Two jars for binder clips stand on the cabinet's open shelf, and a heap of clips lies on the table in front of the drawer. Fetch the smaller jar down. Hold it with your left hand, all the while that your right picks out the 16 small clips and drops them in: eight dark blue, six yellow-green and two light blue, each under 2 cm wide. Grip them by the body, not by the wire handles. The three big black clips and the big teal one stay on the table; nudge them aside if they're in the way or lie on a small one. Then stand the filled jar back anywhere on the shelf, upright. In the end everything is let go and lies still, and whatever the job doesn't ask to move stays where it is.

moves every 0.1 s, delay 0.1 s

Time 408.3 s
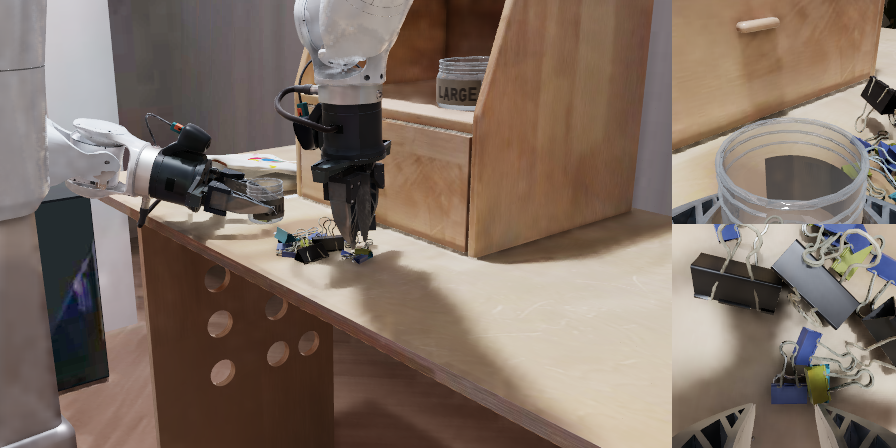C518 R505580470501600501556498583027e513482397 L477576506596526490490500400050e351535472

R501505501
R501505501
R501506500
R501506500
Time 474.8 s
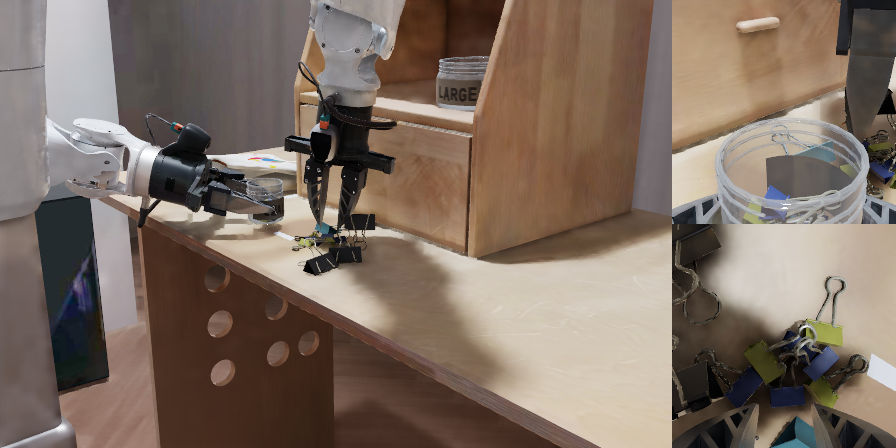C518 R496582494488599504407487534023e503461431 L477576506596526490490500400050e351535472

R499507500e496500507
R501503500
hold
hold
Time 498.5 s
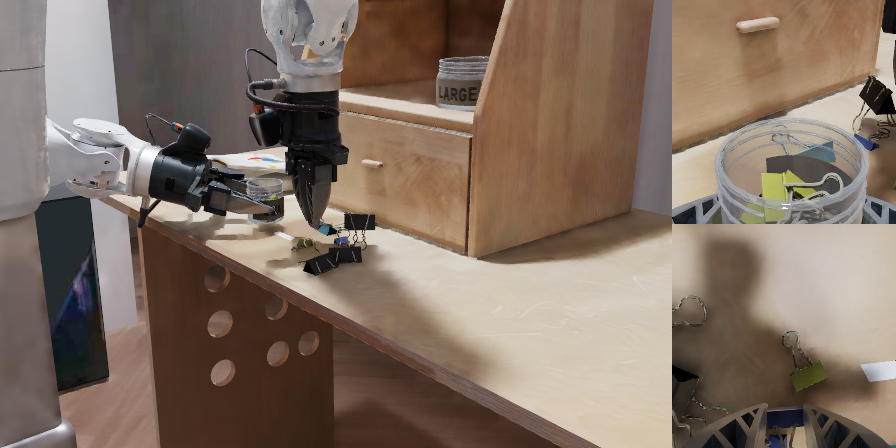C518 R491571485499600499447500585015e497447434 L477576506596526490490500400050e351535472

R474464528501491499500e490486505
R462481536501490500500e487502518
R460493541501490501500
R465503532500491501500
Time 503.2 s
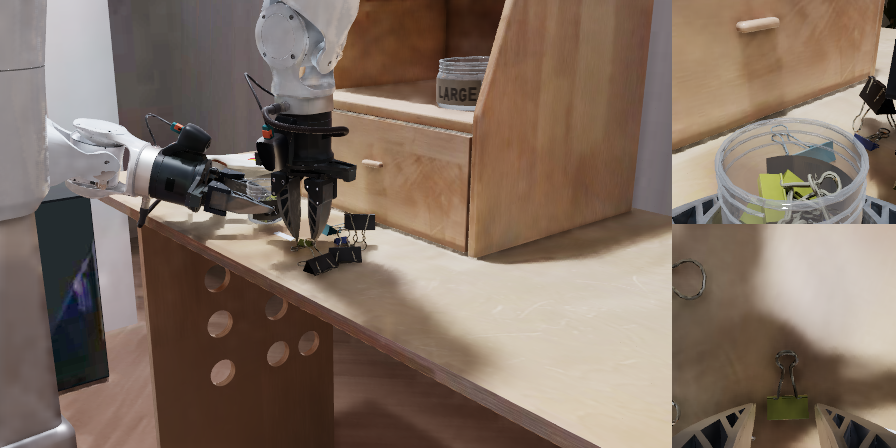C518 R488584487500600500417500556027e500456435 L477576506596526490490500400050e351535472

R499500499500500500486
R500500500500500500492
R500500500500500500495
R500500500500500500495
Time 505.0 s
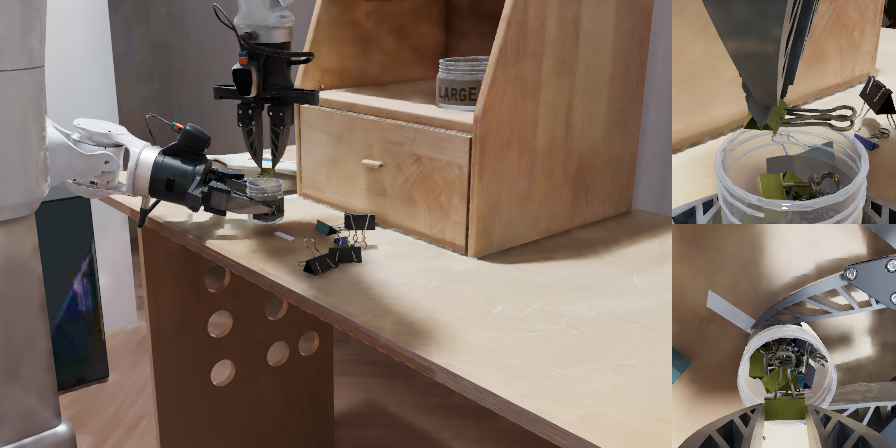C518 R474565509500600500404500529017e490451445 L477576506596526490490500400050e351535472

hold
hold
hold
hold
R503497497500498500514
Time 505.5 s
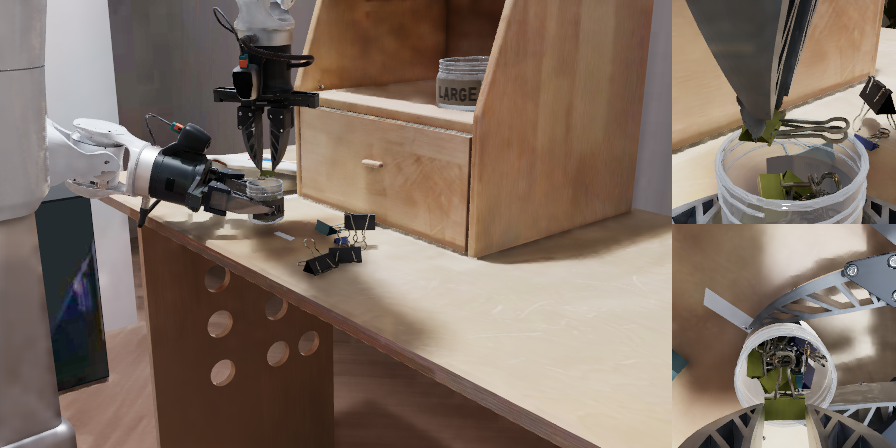C518 R474565509500600500404500529017e490451444 L477576506596526490490500400050e351535472

R507494495500496500511
R524496483500484500506
R538500472501472500500
R541507466500471501500
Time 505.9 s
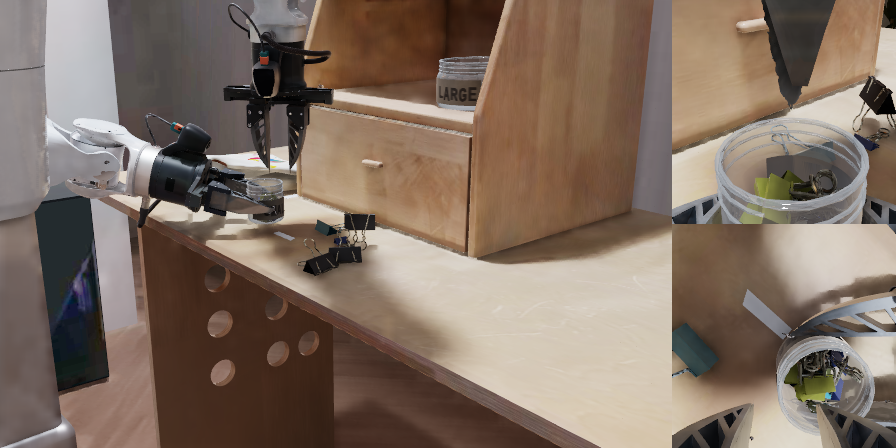C518 R484564503501600501400501505028e495451439 L477576506596526490490500400050e351535472

R537511466499470501500
R533512470499473501500e509494484
R531511472499475501500e500486493
R525509479498486499500
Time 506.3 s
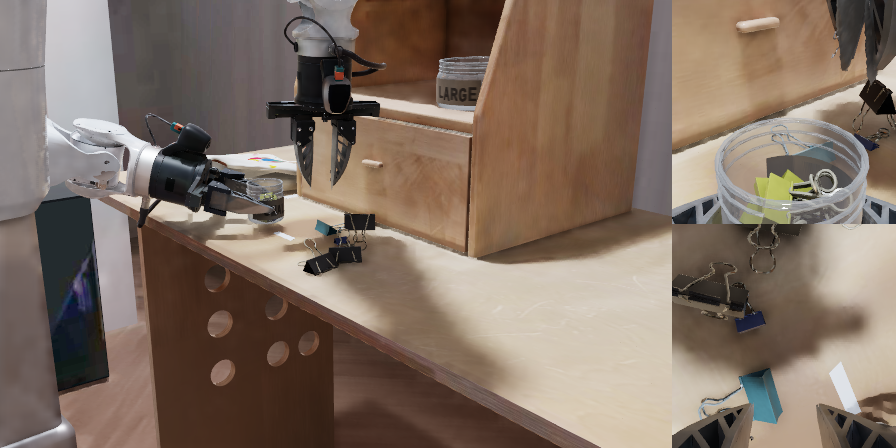C518 R497569492499600501406499466028e502452430 L477576506596526490490500400050e351535472

R514509490499495499500
R505505498
R501502499
hold
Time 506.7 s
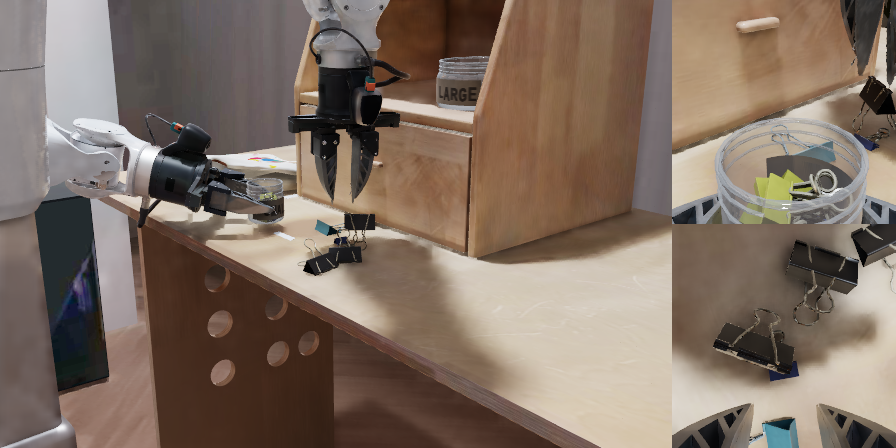C518 R501571489500600500408500462028e502451430 L477576506596526490490500400050e351535472

hold
R499503501500498500500
R499506501
R499507500500498500500
R500508500
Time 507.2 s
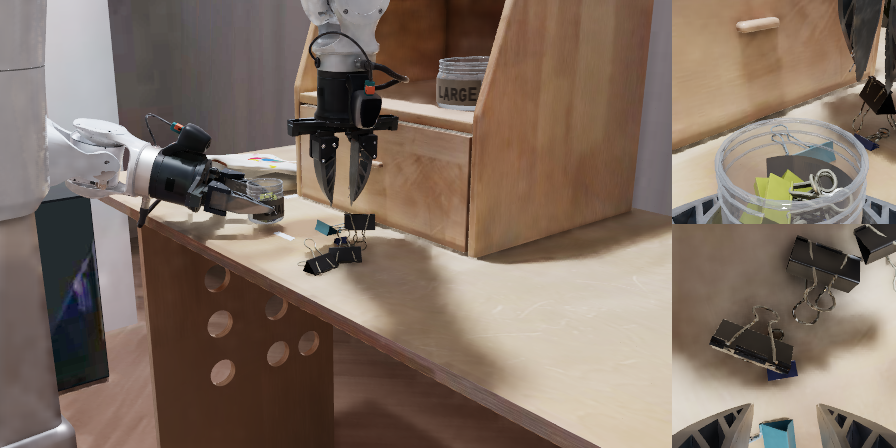C518 R500573490500600500409500459028e502452431 L477576506596526490490500400050e351535472

R500508500e496500506
R501507500e495499507
R503506499
R503506500
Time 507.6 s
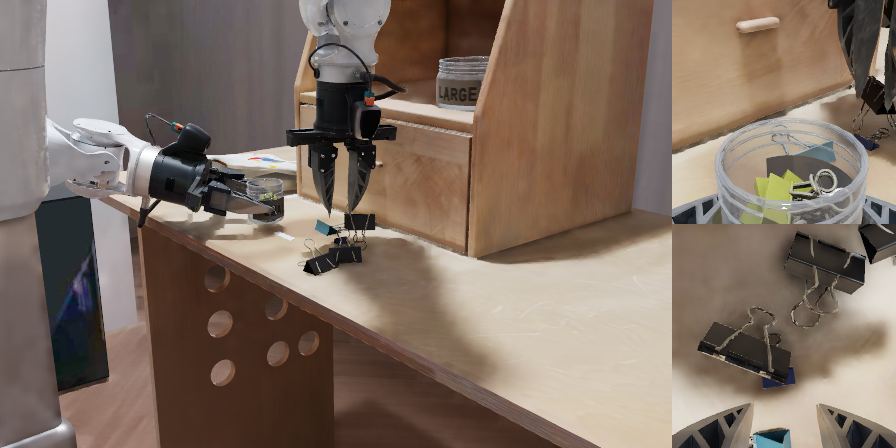C518 R500576490500600500409500459028e501453433 L477576506596526490490500400050e351535472

R500508500
R500508500
R500507500
R501507500
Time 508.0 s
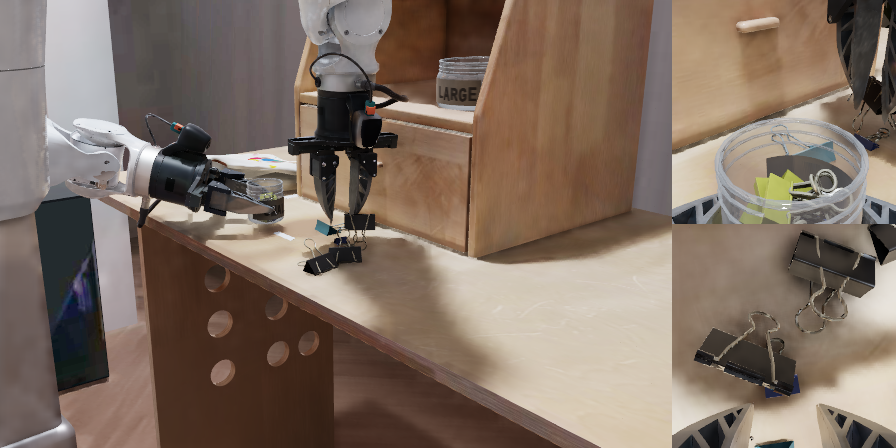C518 R500579489500600499409500459028e501455434 L477576506596526490490500400050e351535472

R501507501
R501508500
R501508500
R501507500
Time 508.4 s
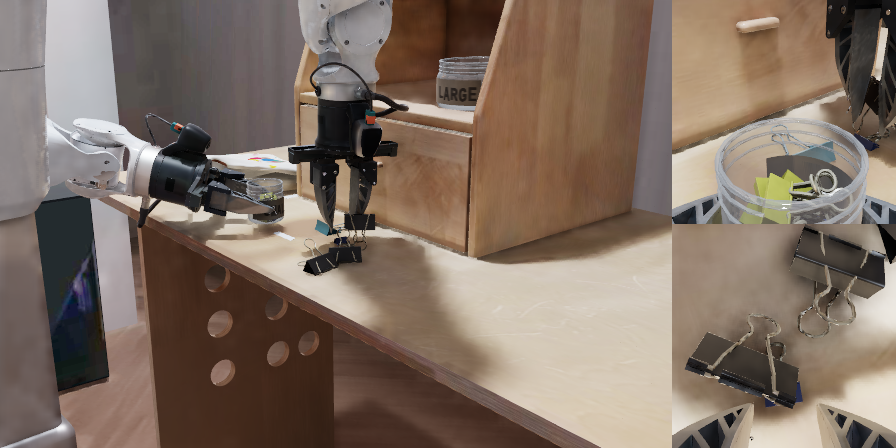C518 R500582489500600499409500459028e501457434 L477576506596526490490500400050e351535472

R501507501
R501507501
R501505500
hold
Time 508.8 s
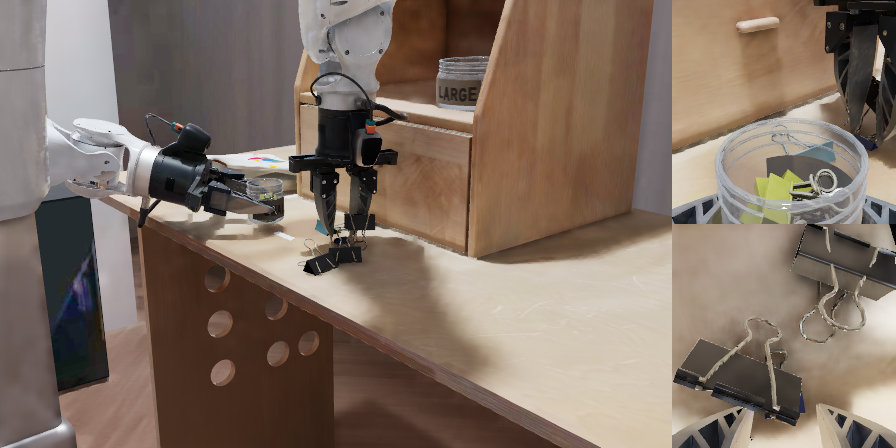C518 R500584489500600499409500459028e501459435 L477576506596526490490500400050e351535472

hold
hold
R501500501501500500484
R500500500500500500484
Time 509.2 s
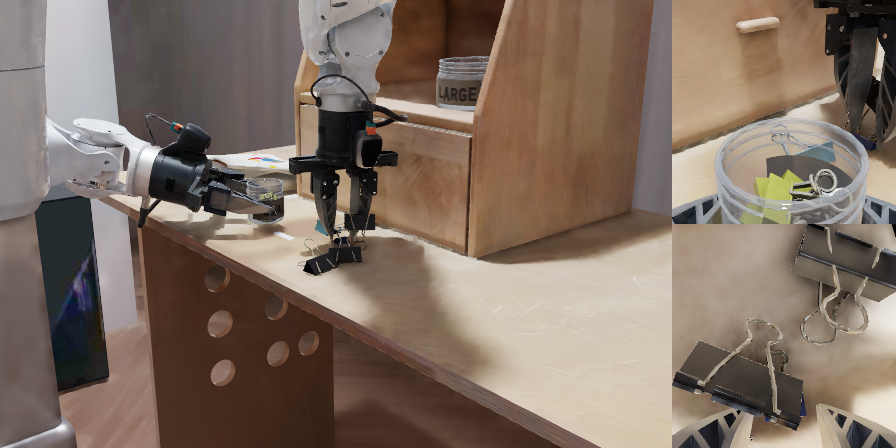C518 R500584490500600500409500459021e501459435 L477576506596526490490500400050e351535472

R500500499500500500492
R500500499500500500495
R500500500500500500495
R500500500500500500495
R495499500500500500505
R490498500
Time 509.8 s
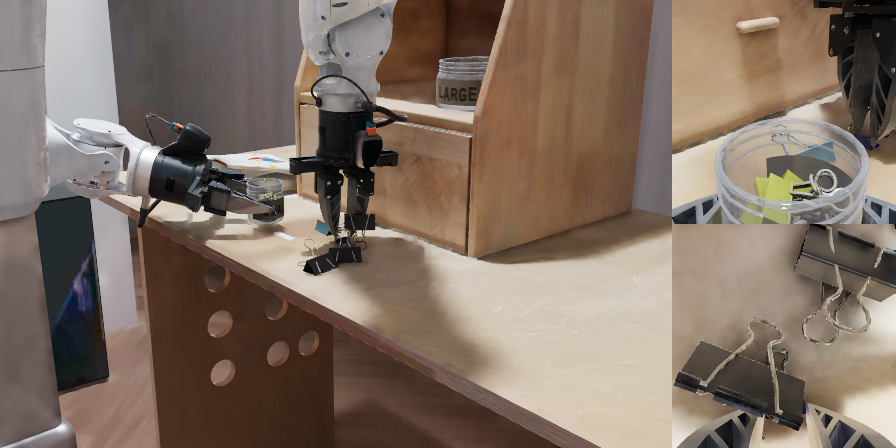C518 R500584490500600500409500459018e501459435 L477576506596526490490500400050e351535472

R483494500
R480490501
R486468502
R494447502
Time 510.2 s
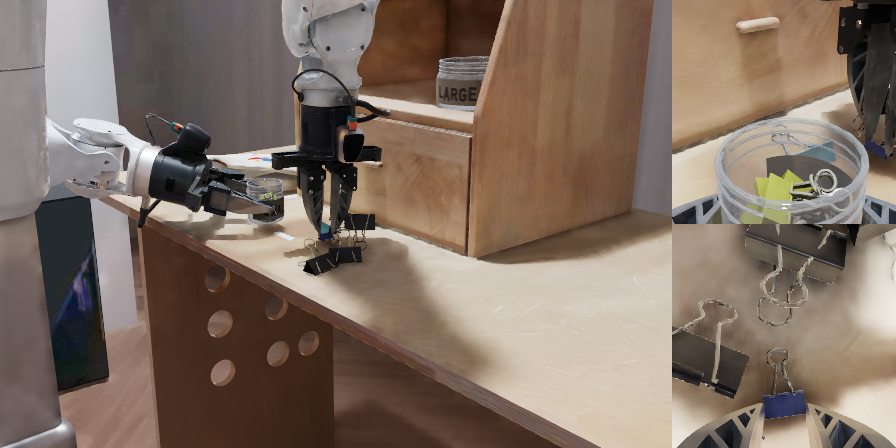C518 R493579489500600499409499459018e499454435 L477576506596526490490500400050e351535472

R488447517
R474458528e478471513
R460478536e471486528
R460491541
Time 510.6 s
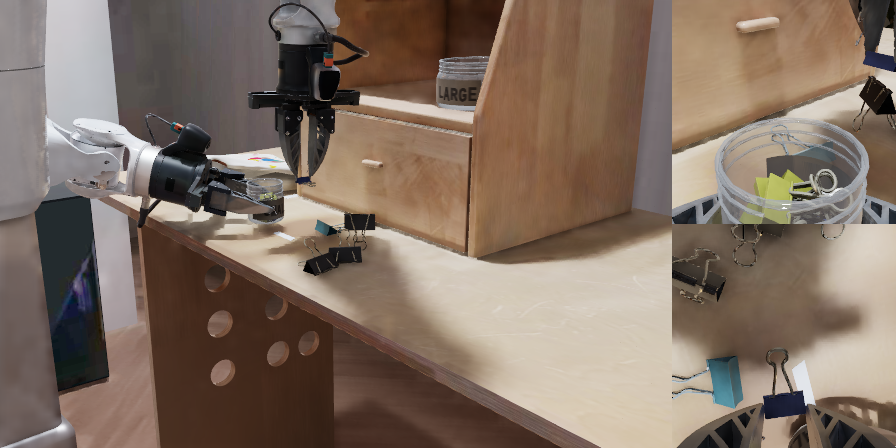C518 R484562498500600499409500459018e494445437 L477576506596526490490500400050e351535472

R464501534
R471505528
R485507515e481503517
R494508506e485498511
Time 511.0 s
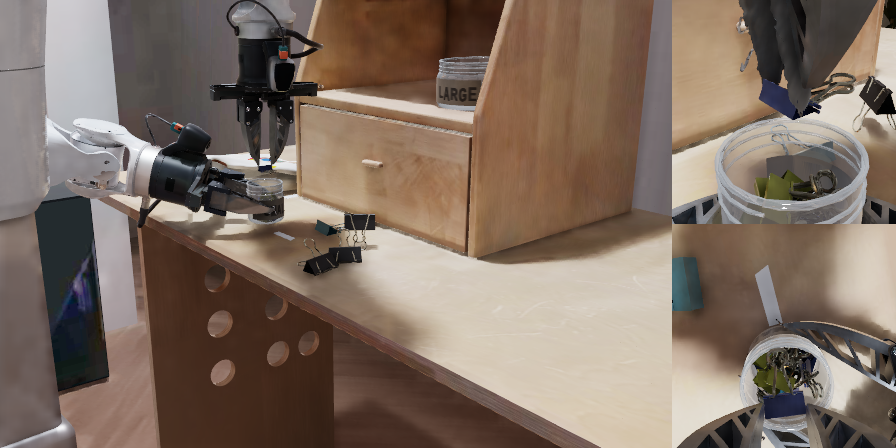C518 R471564509499600500409499459018e486447446 L477576506596526490490500400050e351535472

R504504501
R502500501
hold
hold
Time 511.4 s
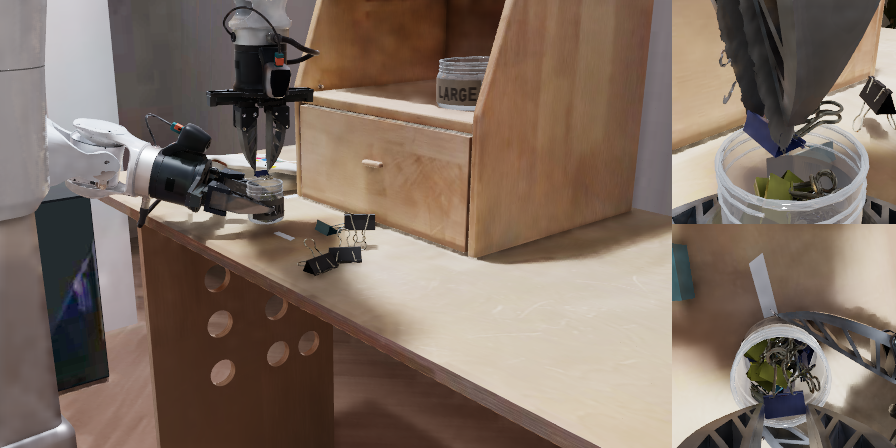C518 R472565509500600500409500459018e483446448 L477576506596526490490500400050e351535472

hold
R502494498500500500514
R504489494500500500512
R516481481500503500507
R524475470500505501500
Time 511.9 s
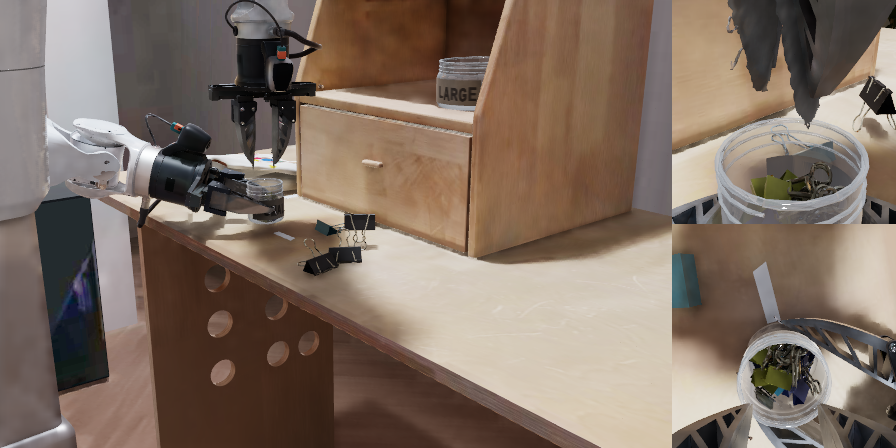C518 R475561505500600499408500460029e485442445 L477576506596526490490500400050e351535472

R532481463501510500500e510468470
R532489459500514500500e509473471
R532494461499513499500
R525495470500511499500
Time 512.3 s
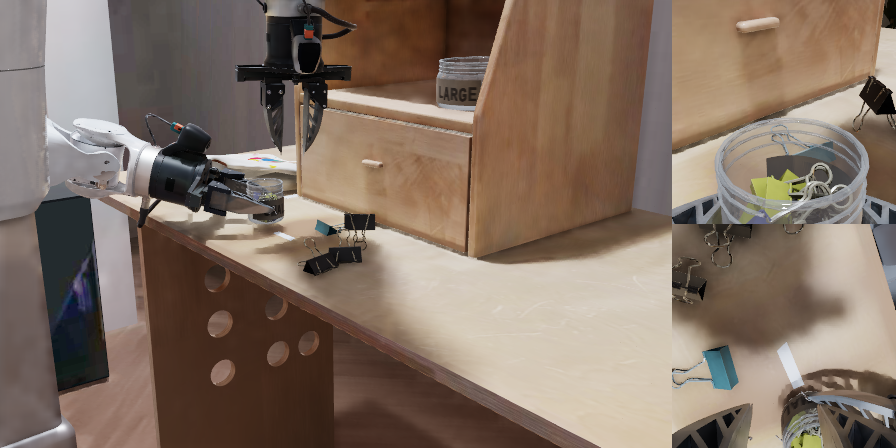C518 R488555490499600500403499476029e490433434 L477576506596526490490500400050e351535472

R515497480500507500500
R510498487500504500500
R505499494e497495499
R501500498e495496502
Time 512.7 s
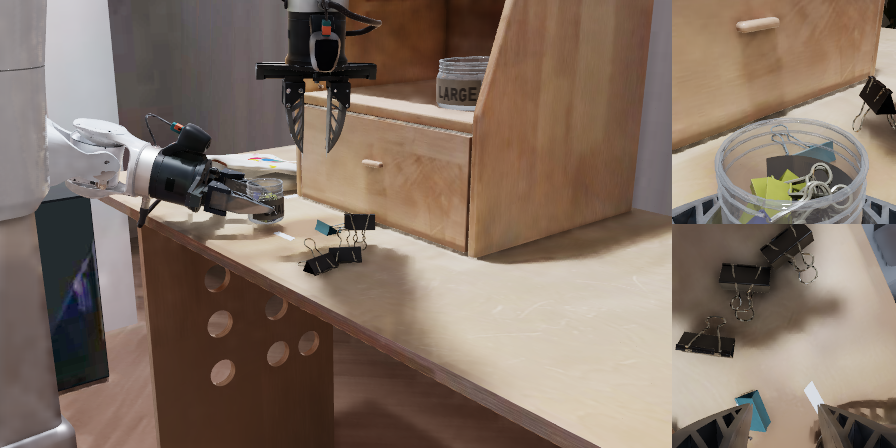C518 R492554485499600501401500484029e492430429 L477576506596526490490500400050e351535472

hold
hold
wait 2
L502487504500497500490
L503475508500494500490
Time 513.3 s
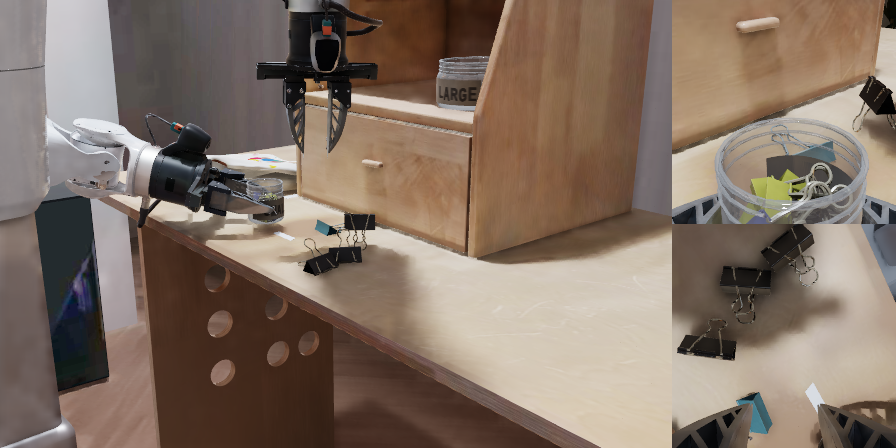C518 R492554484500600500401500484029e491429429 L477575506596527492492499400050e351535471

L506457513501491499490
L508447517501489500490
L509440518501488499490
L509440518501488498490
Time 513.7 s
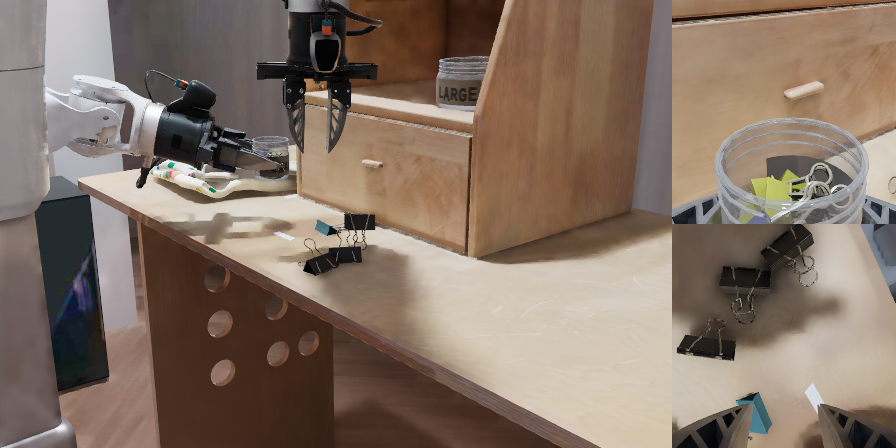C518 R492554484500600500401500484029e491429429 L480556513596527507507500400050e352535467

L513444519501488499490
L518445521501487499490
L532458522500488498490
L543472523500489498490
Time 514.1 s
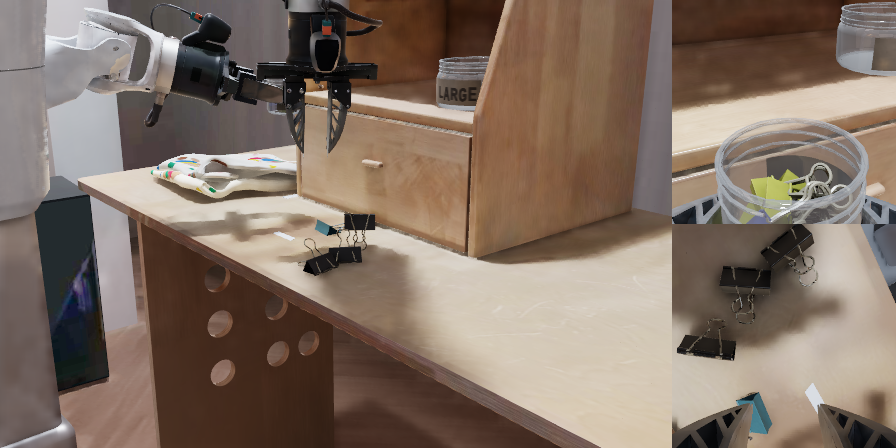C518 R492554484500600500401500484029e491429429 L487536522593527525526500403050e363538466

L550489523500490499490
L553498522500492499490
L545504517499494500490
L536505514500495500490
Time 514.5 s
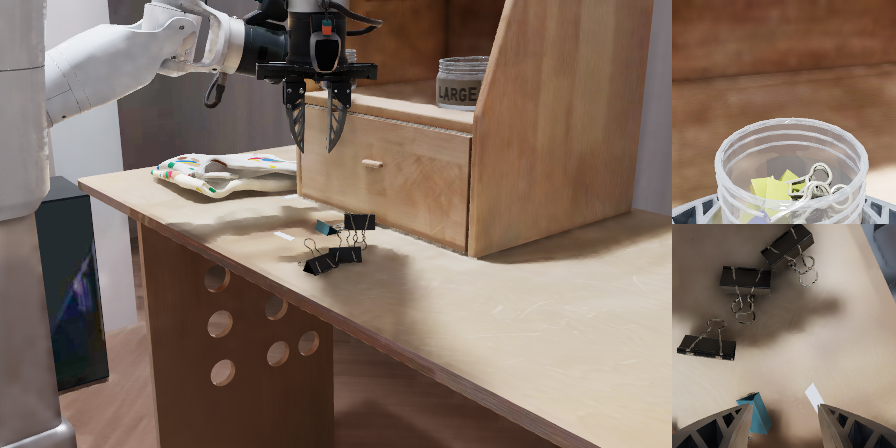C518 R492554484500600500401500484029e491429429 L507533532589526537538500408050e383541469

L520506507500497500490
L507507501
L501504500
hold
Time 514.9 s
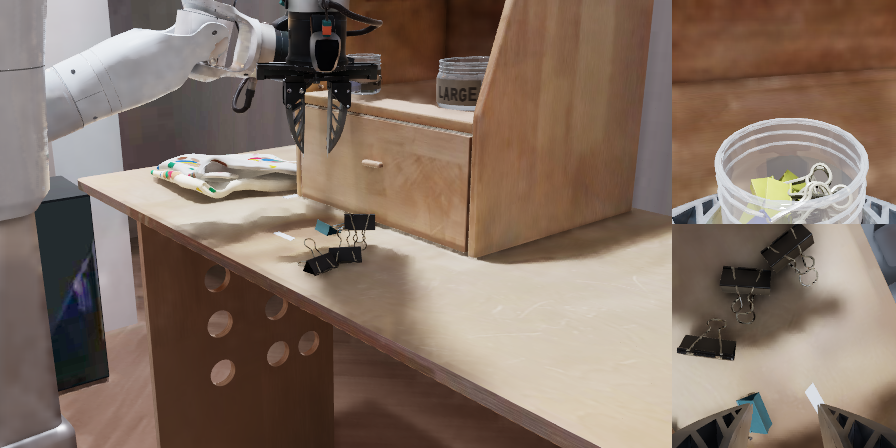C518 R492554484500600500401500484029e491429429 L512535534588526539541500409050e389540470

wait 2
L500502500
L500503500
L500504500
L500504500
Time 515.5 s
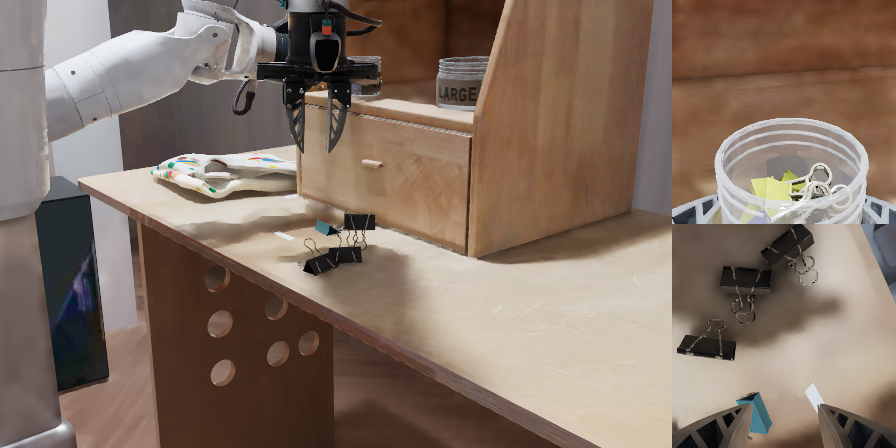C518 R492554484500600500401500484029e491429429 L512536534588526539541500409050e389540470

L500504500
L500504500
L500504500
L499504500
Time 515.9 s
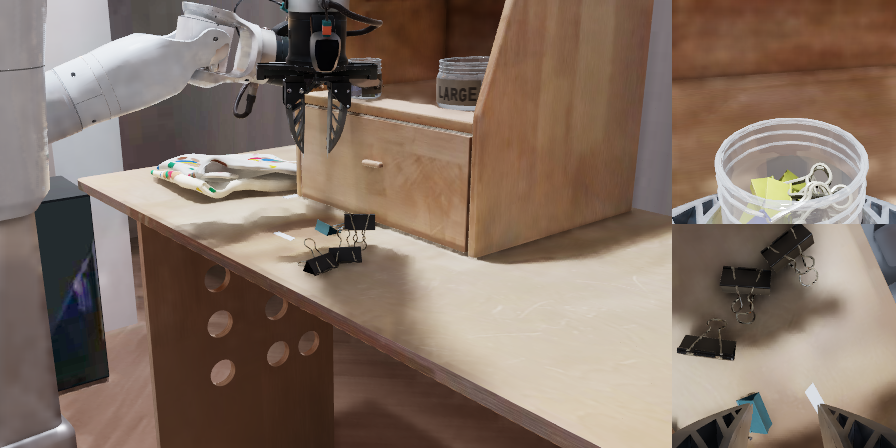C518 R492554484500600500401500484029e491429429 L512536534588525539541500409050e389540470

L500500500
hold
hold
hold
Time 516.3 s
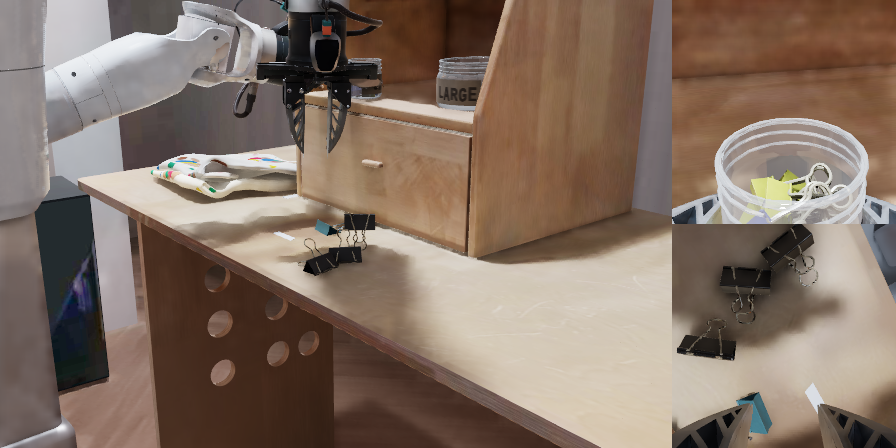C518 R492554484500600500401500484029e491429429 L512537534588526539541500409050e389540470

L500500500500500499526
L500500500500500499526
L500501500500500500522
L500501500500500500505
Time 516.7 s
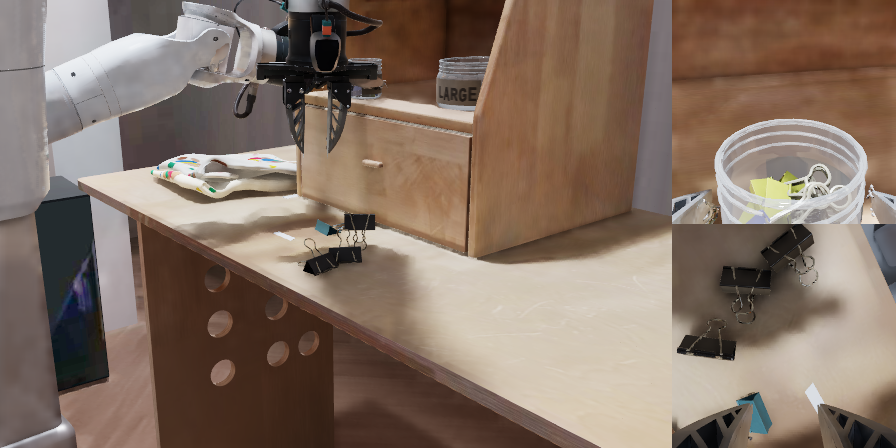C518 R492554484500600500401500484029e491429429 L512537534588525539541500409074e389540470

hold
hold
hold
L491497496
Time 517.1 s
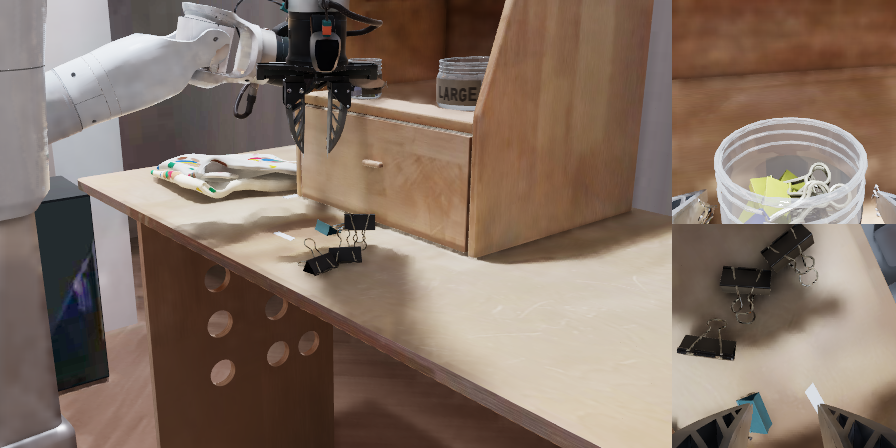C518 R492554484500600500401500484029e491429429 L512537534588525539541500409074e388540469

L481495492
L470491487
L464488483
L467488484
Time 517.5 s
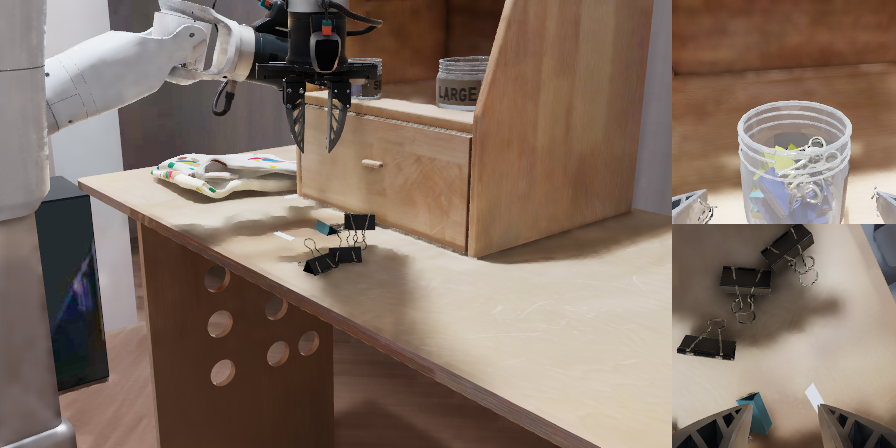C518 R492554484500600500401500484029e491429429 L501534529588526540541500409074e380540465

L472489487
L481493491
L488495495
L495497497
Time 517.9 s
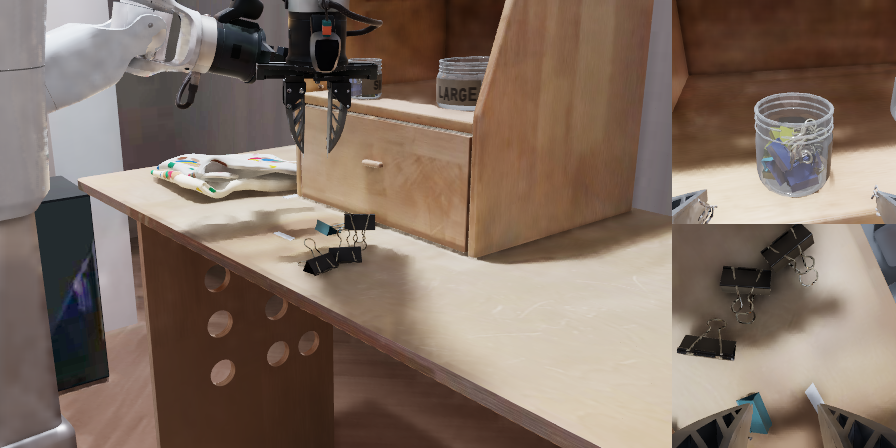C518 R492554484500600500401500484029e491429429 L493531525588525540541499409074e372540461

L498498499
hold
hold
hold
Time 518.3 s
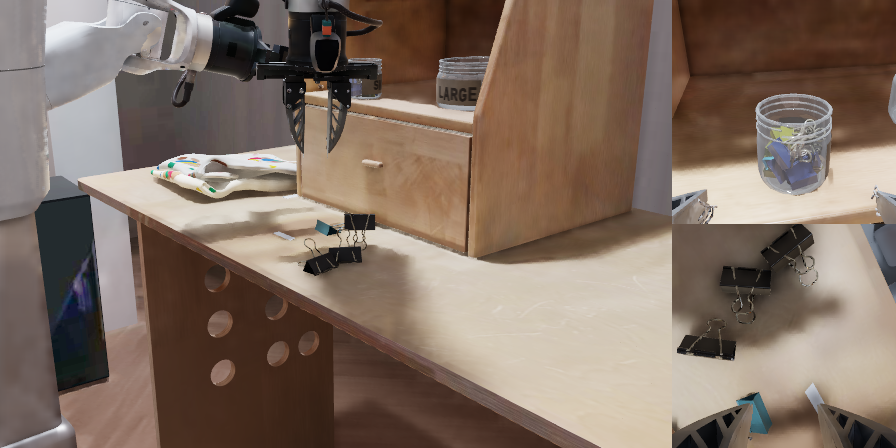C518 R492554484500600500401500484029e491429429 L492531525588525540541499409074e371540461

hold
hold
hold
hold
